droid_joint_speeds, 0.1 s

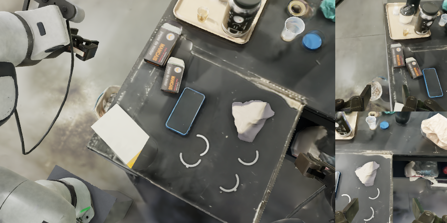R joints -4 -62 -3 -163 -1 127 -7, 357 -279 380, 46 -1 -89, 2 -100 3, 88. L joints 2 -61 12 -165 1 135 15, 376 310 377, 54 -8 -84, -9 -100 4, 55. Camera 159 -15 1009, 23 12 -97, 46 -89 0

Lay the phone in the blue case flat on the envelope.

[0.22, 0.58, 0.46, -0.02, 0.21, 0.31, 0.46, 0.00, -1.21, 0.86, 1.28, 0.25, -0.41, 0.87, 1.30, 0.38]
